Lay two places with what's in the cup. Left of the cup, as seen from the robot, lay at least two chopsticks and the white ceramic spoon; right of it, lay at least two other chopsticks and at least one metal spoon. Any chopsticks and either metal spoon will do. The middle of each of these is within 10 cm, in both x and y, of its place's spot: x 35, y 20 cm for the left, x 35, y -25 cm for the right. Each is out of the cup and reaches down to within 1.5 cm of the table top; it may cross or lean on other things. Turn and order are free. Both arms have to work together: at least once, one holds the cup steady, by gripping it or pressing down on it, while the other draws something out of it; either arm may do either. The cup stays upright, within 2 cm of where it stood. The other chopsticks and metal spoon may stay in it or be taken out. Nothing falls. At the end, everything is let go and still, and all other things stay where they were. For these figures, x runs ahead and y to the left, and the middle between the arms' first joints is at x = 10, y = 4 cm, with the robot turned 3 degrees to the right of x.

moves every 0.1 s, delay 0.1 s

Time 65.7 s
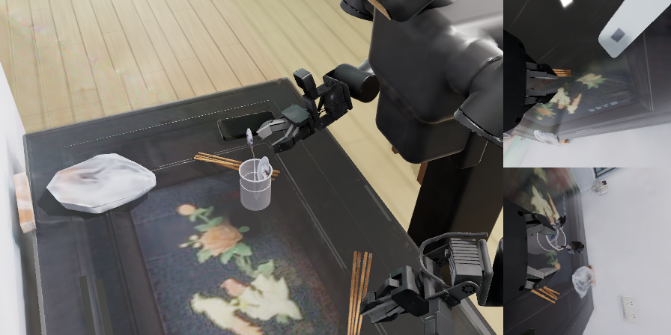C543 R508726514417523449451517586070e615681592 L558738401435576506425435515024e669681430

R505498484503498511500e488510502
R507499482502497510500
R504500487502498507500
R502499490501499505500
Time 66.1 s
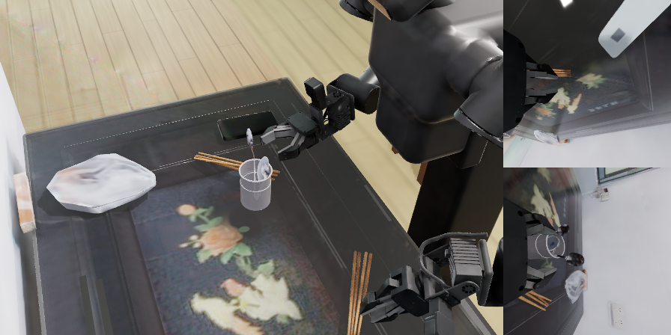C543 R510726509416514447447506585070e612684592 L558738401435576506425435515024e669681430

R501499492500499503500e492505502
R501499493500499502500e491505504
R502498493501499503500
R502499493500500503500
